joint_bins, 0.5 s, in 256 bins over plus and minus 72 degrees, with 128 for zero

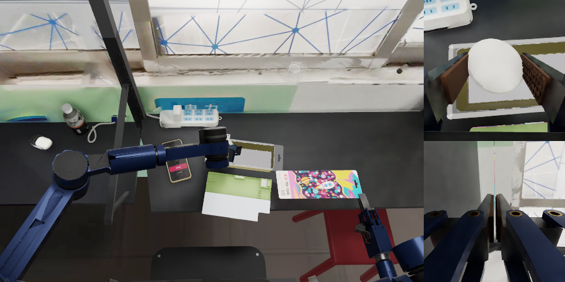R joints -93 31 -113 -85 98 55, 318 -500 105, 99 8 -7, 7 0 100, 2. L joints -1 98 -51 120 -60 105, 528 -59 83, 57 -13 -82, -22 -97 0, 53. Camera -18 16 1183, 46 -2 -89, -2 -100 2

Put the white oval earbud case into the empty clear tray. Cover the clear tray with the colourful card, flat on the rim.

132 128 124 131 126 124 0 128 144 146 126 129 131 143
